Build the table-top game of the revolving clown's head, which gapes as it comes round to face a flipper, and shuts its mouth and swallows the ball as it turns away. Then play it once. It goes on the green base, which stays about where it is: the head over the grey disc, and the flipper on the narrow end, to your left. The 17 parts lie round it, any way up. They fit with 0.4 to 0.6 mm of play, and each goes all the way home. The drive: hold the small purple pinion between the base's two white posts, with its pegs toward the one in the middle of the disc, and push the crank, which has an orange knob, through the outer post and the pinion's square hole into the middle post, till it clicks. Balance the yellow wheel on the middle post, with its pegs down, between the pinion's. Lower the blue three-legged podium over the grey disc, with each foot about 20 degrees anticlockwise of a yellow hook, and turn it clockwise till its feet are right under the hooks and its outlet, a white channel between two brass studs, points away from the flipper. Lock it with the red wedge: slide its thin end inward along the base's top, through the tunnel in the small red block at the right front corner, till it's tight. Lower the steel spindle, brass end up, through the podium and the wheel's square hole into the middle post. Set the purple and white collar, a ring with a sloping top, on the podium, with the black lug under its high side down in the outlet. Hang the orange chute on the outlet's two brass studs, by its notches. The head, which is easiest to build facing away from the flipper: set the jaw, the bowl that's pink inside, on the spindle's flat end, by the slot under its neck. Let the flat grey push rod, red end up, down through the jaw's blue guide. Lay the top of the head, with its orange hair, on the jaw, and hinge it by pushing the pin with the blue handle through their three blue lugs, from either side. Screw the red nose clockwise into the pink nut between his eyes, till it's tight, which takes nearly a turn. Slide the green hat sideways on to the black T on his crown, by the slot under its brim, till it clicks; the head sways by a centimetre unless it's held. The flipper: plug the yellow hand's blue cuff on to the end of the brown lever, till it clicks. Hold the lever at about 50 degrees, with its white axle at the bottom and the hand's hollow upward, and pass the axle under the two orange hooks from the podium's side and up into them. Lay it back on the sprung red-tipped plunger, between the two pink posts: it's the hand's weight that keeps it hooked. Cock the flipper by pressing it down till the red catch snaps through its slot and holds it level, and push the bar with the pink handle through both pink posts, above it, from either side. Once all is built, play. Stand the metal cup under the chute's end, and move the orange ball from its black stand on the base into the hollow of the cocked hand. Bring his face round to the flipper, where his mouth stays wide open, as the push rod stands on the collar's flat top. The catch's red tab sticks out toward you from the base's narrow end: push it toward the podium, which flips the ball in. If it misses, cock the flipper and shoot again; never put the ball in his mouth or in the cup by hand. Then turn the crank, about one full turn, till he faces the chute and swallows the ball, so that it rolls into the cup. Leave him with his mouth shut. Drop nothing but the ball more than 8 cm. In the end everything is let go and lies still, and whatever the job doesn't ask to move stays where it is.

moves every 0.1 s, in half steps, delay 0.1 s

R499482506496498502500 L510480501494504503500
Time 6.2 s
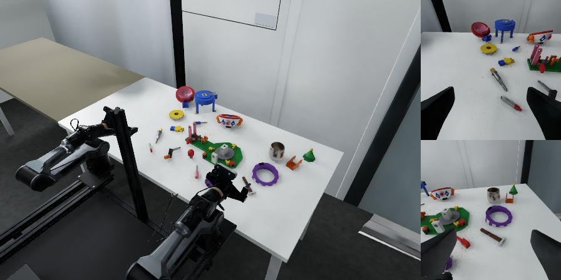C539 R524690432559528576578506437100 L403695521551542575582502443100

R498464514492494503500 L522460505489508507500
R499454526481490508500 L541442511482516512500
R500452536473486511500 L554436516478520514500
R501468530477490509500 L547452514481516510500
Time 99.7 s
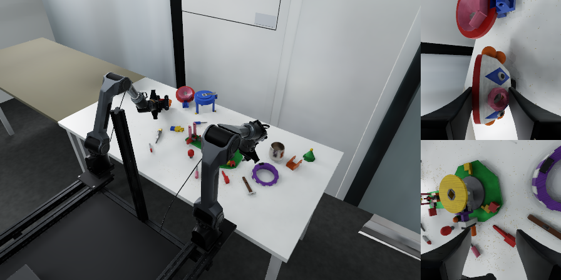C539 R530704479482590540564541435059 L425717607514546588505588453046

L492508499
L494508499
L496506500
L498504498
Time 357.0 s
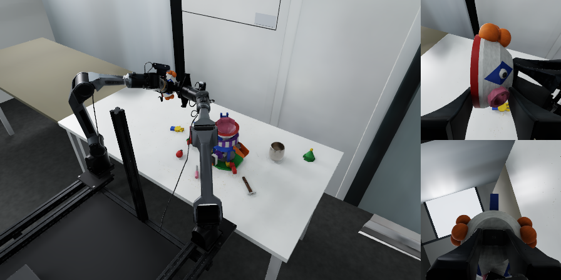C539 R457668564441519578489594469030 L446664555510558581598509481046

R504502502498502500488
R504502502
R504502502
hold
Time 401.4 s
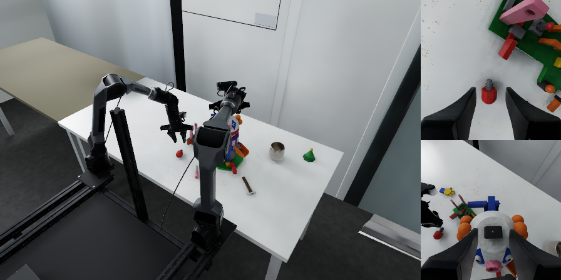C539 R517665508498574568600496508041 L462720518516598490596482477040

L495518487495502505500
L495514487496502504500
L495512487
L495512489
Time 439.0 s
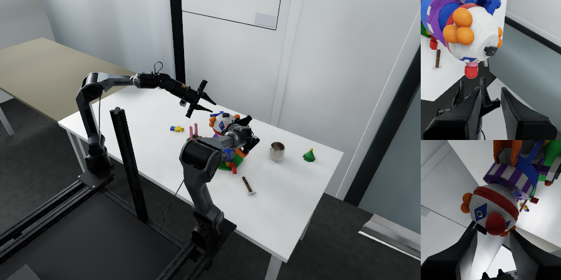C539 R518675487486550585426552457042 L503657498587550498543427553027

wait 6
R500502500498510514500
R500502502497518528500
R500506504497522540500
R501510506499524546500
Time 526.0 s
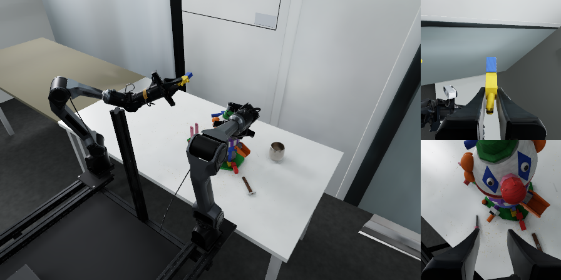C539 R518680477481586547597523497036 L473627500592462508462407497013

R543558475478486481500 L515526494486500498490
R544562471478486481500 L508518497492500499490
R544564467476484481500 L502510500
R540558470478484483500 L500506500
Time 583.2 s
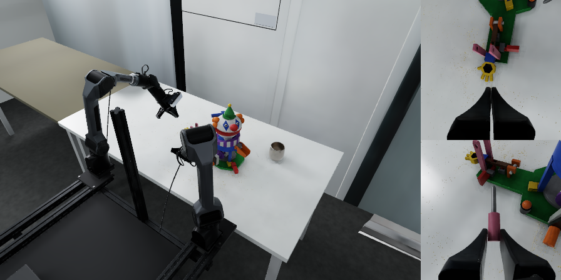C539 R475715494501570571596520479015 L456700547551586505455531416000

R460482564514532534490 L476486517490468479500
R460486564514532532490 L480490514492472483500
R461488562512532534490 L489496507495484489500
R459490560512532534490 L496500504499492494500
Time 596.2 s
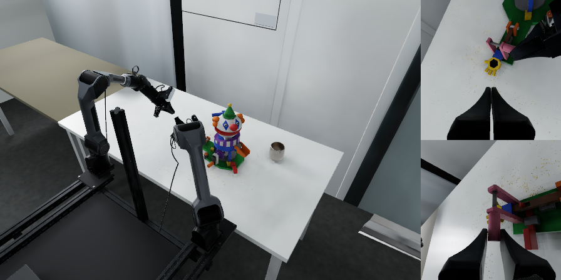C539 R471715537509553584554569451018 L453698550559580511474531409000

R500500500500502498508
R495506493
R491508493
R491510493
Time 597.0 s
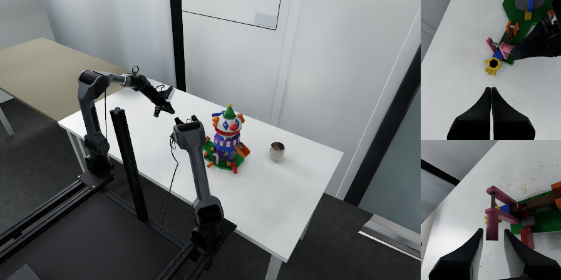C539 R471715535510553584555567450026 L453698550559580511474531409000

R496480483
R498482484
R500484482
R500484482
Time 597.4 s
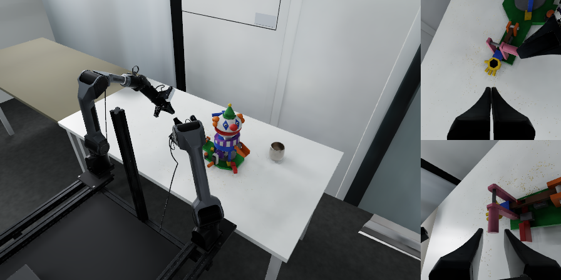C539 R471713533511553584555567451026 L453698550559580511474531409000

R498484482
R498486486
R497488490
R499490494
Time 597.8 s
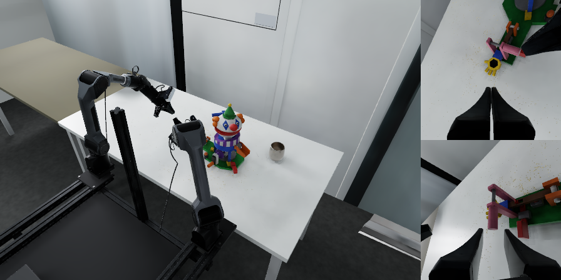C539 R471712531510553584555567451026 L453698550559580511474531409000

R500492496
R500492496
R500492496
R500494498
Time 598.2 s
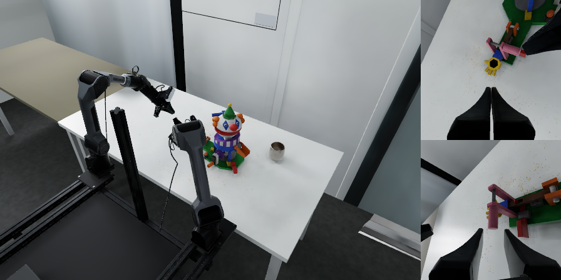C539 R471711530511553584555568451026 L453698550559580511474531409000

hold
hold
hold
hold
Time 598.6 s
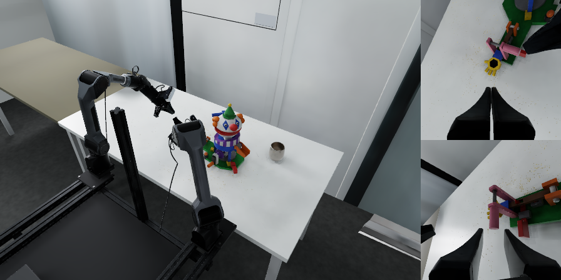C539 R471711530511553584554568451026 L453698550559580511474531409000

R498476486
R495454473502498500500
R487418472507494505500
R481394476511492507500
R474380483515490512500
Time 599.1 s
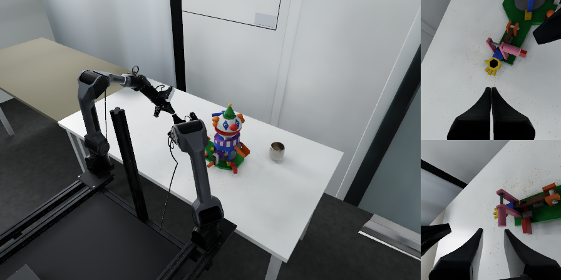C539 R470698526509549587552572454026 L453698550559580511474531409000

R471376489517488512500
R478376495519486510500
R488370503521484509500
R511370511520482498500
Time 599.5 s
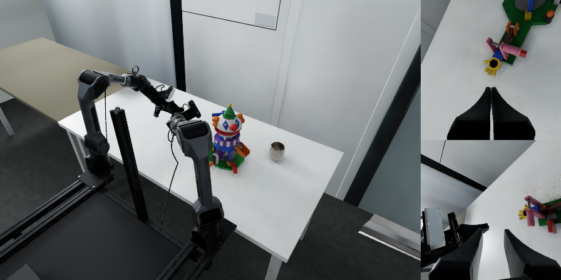C539 R466677525500539592548581465026 L453698550559580511474531409000

R538374519519482488500
R566386520517482476500
R581396517516482468500
R593410513511482459500
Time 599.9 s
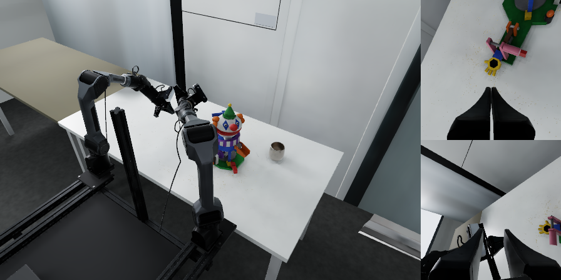C539 R475657528495530595555580478026 L453698550559580511474531409000

R600422508508484453500
R595442499501488454540
R587456494499490458540
R578466491496492461540
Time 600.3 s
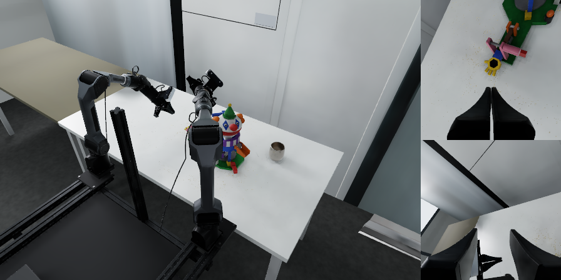C539 R492646529496528596573566484061 L453698550559580511474531409000

R578472487494494463537
R580476483494496463524
R580478483492496463508
R581484479490496463500
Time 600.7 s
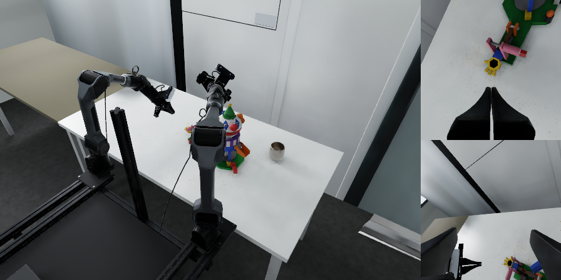C539 R506642527499531595584552484098 L453698550559580511474531409000

R582488473488498464500
R582490471488498464500
R582494469486500466500
R582496467484500468500
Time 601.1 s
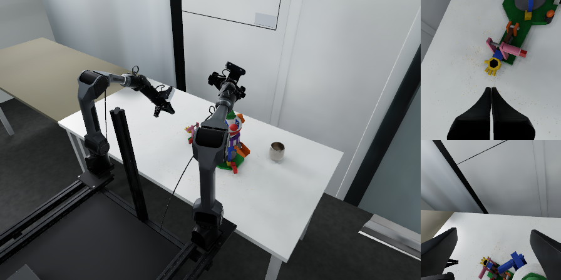C539 R519641522505536593591536481098 L453698550559580511474531409000

R583498463484502468500
R583504461481502470500
R583508459481502472500
R583510457479502473500
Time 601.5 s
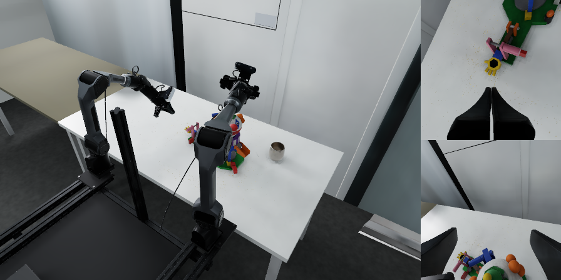C539 R533641516513543589595520477098 L453698550559580511474531409000

R582516457479504475500
R580522457476504477500
R580528457474504479500
R580536457474504481500
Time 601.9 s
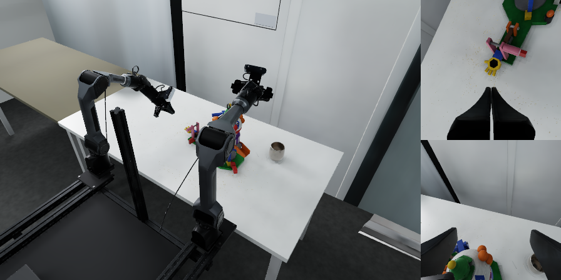C539 R546643509521550584596506473098 L453698550559580511474531409000

R580544457474504485500
R579550459471504487500
R575558462471504491500
R571562464473504493500
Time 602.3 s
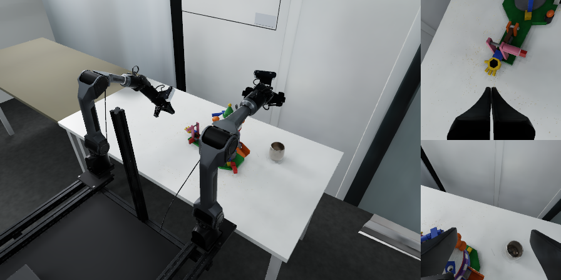C539 R558649502527559576595495470098 L453698550559580511474531409000

R568566466472506495500
R564574473474504499500
R557582478476504501500
R552586482477504503500
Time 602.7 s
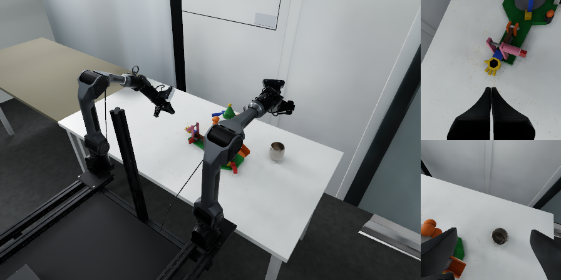C539 R567659497530568567594490468098 L453698550559580511474531409000

R541592491479502506500
R535598496481502508500
R530600499483502510500
R528600501483504510500
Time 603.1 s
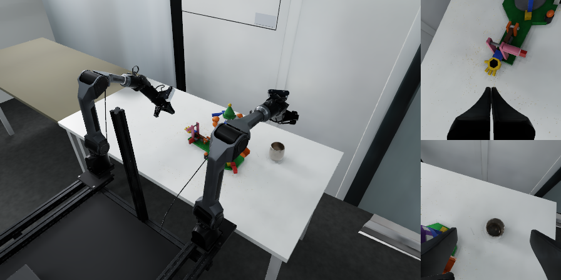C539 R572673497528575560594491468098 L453698550559580511474531409000

R524600503485504508500
R522600503485504508500
R520602502487502509500
R516602502487502509500
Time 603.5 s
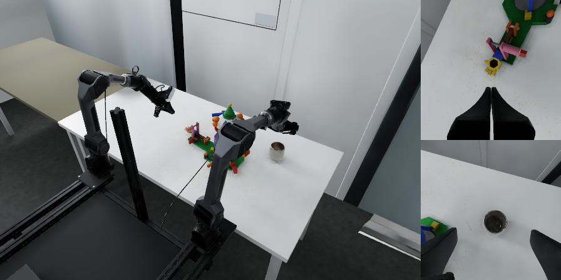C539 R574688498525580554594494466098 L453698550559580511474531409000

R514600502487502509500
R514596504487502509500
R511586505489502507500
R509574505491500505500
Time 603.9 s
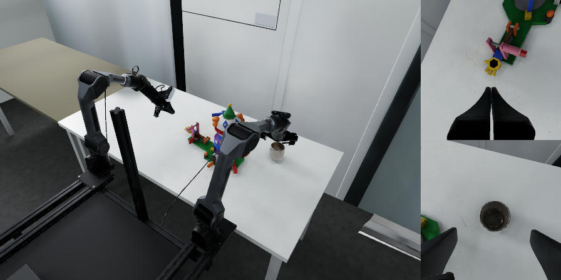C539 R576703498522585549594496465098 L453698550559580511474531409000

R507562505494500503500
R505548505
R505540507
R503536508
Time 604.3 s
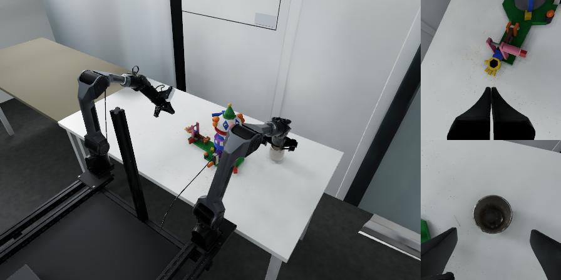C539 R578710498521586547593496464098 L453698550559580511474531409000

R501534508
R501530508498500502500
R503528508
R503528508
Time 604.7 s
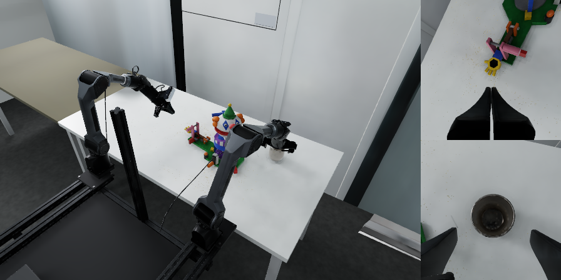C539 R578714499521586546593496464098 L453698550559580511474531409000

R505526509
R505518509
R503510506
R504506504
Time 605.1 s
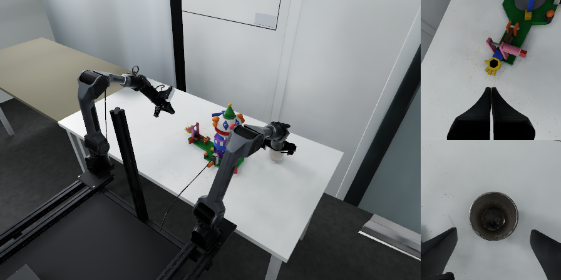C539 R578717500521587546593496464098 L453698550559580511474531409000

R504504504
R504504504
R502506504
R502506502
R500504500
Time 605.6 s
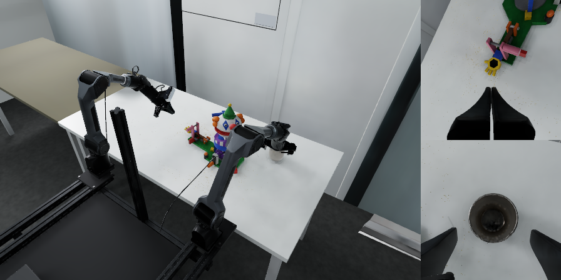C539 R578717500521586546593497464098 L453698550559580511474531409000

R500502500
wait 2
R503516512496500502500
R505526523494500501500
R505530523492500501500
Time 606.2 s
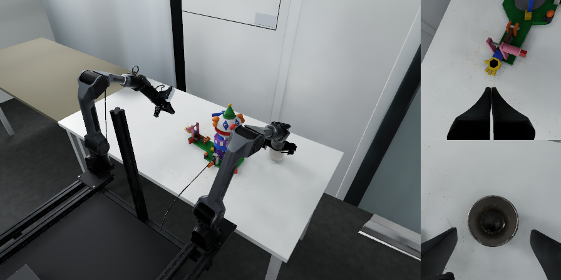C539 R579719503521586546593497464098 L453698550559580511474531409000

R502532514494500501500
R503528508
R503524506
R505520505
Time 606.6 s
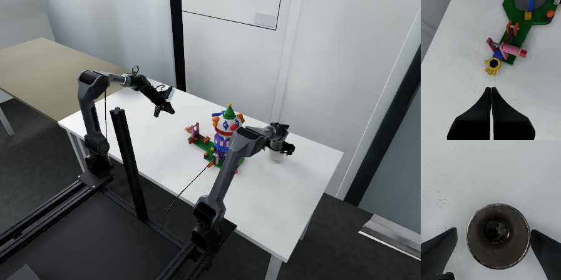C539 R579724506520588544594497465098 L453698550559580511474531409000

R504512504
R505510505
R505512505
R507514507
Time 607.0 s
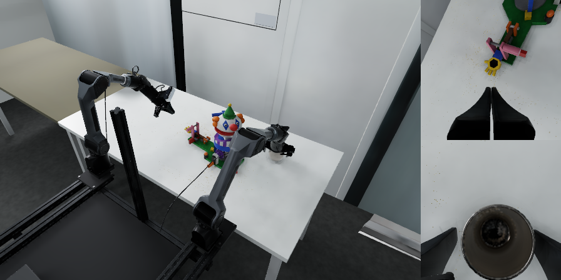C539 R580726506520588543594497465098 L453698550559580511474531409000

R505512505
R504506502498502498463
R502500500498502498463
R502498500500502500478
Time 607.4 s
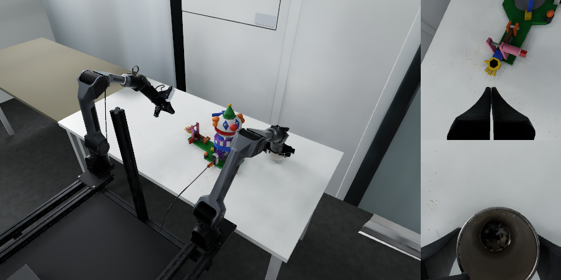C539 R580728507520588543593496464075 L453698550559580511474531409000

R502498500500500500488
R502498500500500498488
R502500498498500498488
hold
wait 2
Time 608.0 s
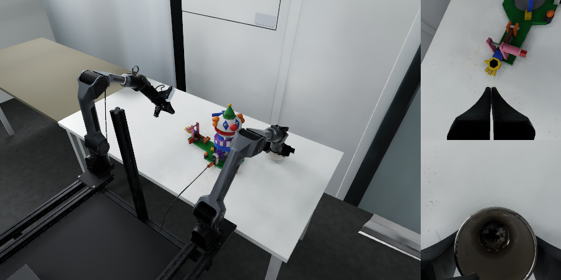C539 R580728507520588543593496464075 L453698550559580511474531409000

hold
R500474496500498500490
R499448492500496502490
R483438470494482501490
R474430451492472501490
R479446457494474499490
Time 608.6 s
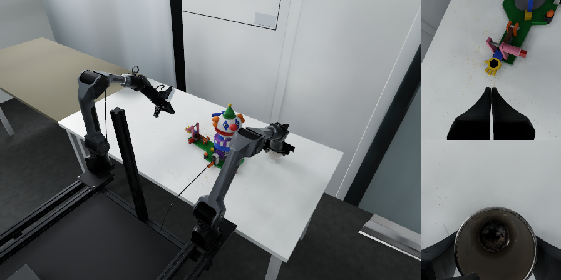C539 R578721504517590541596495472075 L453698550559580511474531409000

R468470450494470501490
R456484443494464503490
R443490433495456505490
R439490433499454506490
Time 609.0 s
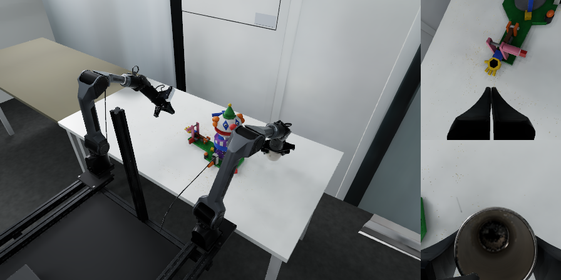C539 R571719495508592539600495491075 L453698550559580511474531409000

R435492436503454506490
R435492440505456507490
R452492460505468505490
R455496471508472503490
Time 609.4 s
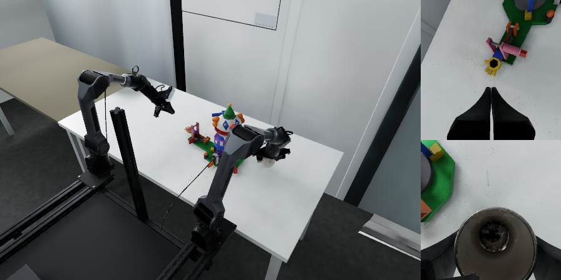C539 R562719485496592540599497516075 L453698550559580511474531409000

R457498475508476503490
R456500477508476503490
R464498480508482503490
R473502489508488503490
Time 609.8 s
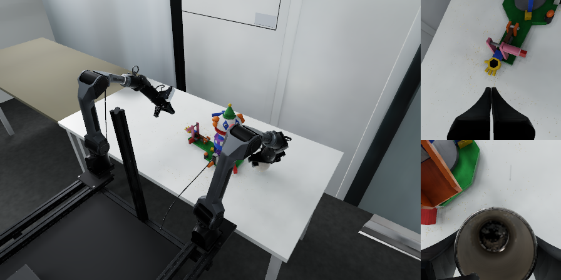C539 R556720481490591541596498528075 L453698550559580511474531409000

R480504498506494503490
R486504502506496503490
R488506503
R483508504
